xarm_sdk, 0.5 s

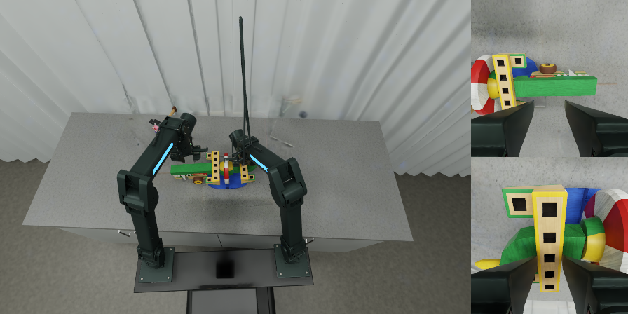R 391 -93 148, 22 1 -98, -2 100 1, 31. L 362 137 248, -1 -1 -100, 0 100 -1, 39. Camera -93 -45 1137, 46 -1 -89, -3 -100 -1
right.set_servo_cartesian([391.4, -92.5, 148.2, 179.5, 12.6, -179.0])
right.set_gripper_position(306)
left.set_servo_cartesian([362.3, 137.0, 247.8, -179.4, -0.4, -179.8])
left.set_gripper_position(387)

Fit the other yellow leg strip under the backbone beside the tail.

right.set_servo_cartesian([383.9, -95.3, 135.1, 181.0, 10.5, -178.6])
right.set_gripper_position(149)
left.set_servo_cartesian([362.3, 137.2, 247.7, -179.4, -0.4, -179.8])
left.set_gripper_position(393)
